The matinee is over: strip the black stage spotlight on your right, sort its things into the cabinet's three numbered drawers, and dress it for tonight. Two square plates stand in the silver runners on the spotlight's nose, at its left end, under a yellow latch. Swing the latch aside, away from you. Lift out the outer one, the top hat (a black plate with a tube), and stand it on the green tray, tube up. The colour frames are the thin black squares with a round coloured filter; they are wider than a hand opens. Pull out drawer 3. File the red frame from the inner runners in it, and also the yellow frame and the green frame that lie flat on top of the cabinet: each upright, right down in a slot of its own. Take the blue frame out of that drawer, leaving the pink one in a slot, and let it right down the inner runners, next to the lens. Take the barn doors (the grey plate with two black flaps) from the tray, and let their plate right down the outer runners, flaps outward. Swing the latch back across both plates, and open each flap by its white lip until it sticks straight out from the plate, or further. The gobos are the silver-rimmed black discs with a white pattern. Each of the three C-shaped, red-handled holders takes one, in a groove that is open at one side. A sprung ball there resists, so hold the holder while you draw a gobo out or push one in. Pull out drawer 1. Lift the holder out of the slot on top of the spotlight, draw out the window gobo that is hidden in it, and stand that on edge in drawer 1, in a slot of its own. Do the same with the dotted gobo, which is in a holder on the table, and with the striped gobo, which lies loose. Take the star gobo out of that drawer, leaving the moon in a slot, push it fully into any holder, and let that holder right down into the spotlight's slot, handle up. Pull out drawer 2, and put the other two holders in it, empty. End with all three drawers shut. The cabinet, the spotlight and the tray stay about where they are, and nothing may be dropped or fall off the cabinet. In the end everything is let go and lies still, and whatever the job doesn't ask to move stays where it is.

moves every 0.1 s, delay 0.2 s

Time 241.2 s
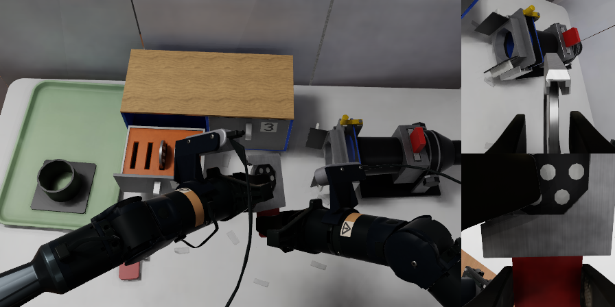C564 R512666305432565534573559534040 L510659318567554551570431481026

hold
L500499500501501500473
L500500500501501500473
L500500500501500500487
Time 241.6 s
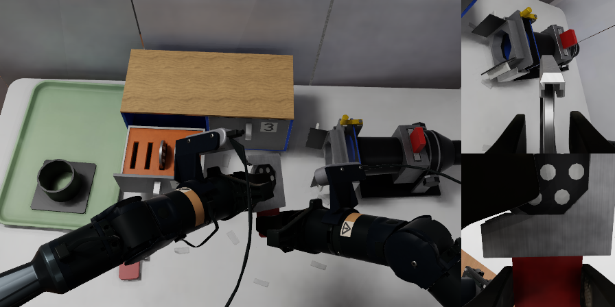C564 R512666305432565534573559534040 L510658319568553551569430480013

hold
hold
hold
hold
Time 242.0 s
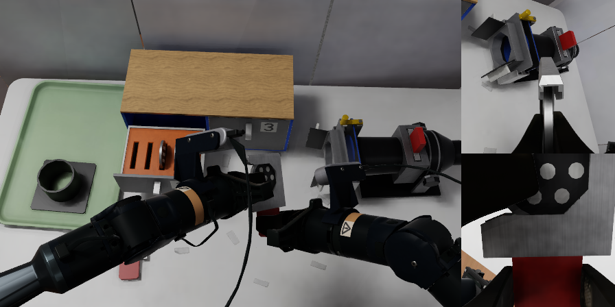C564 R512666305432564534573559534040 L510658319568552552569430480004

hold
hold
hold
L493496496
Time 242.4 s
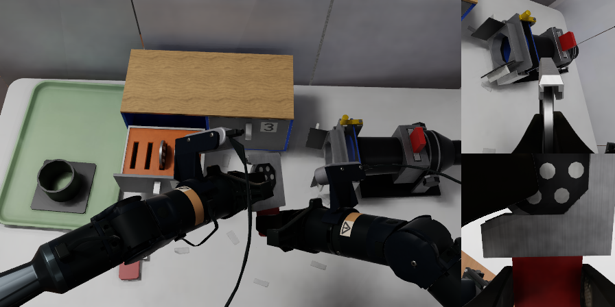C564 R512666305432565534573559534040 L510658319568552552569430480004

L486490493
L478484489
L473478485
R502500501 L470474484
